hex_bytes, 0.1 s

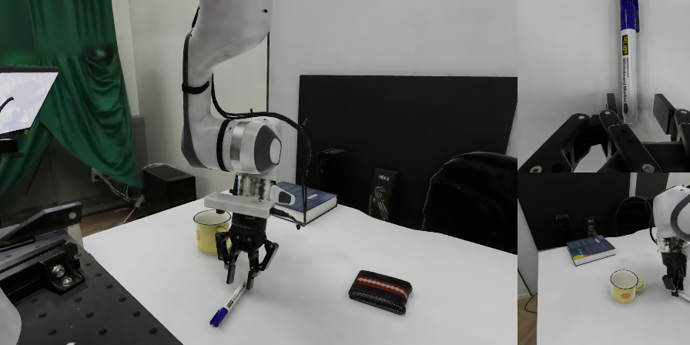R -39 416 604, -15 93 -34, -92 -1 39, 42. Camera 441, 0 28 96, 100 0 0

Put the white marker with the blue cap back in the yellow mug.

800800800800800800864
